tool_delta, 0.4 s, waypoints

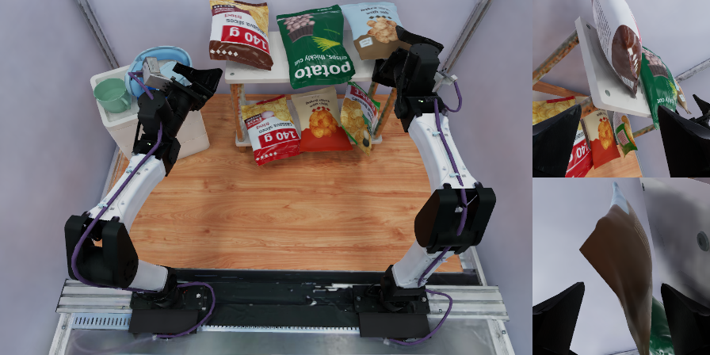R 308 543 709, 17 14 98, -30 95 -9, 82. L -153 568 625, 33 -13 94, 54 -79 -30, 82. Camera 953, -2 86 51, 100 2 0

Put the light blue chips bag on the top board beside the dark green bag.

R501509496481505498501 L500501499500500499501
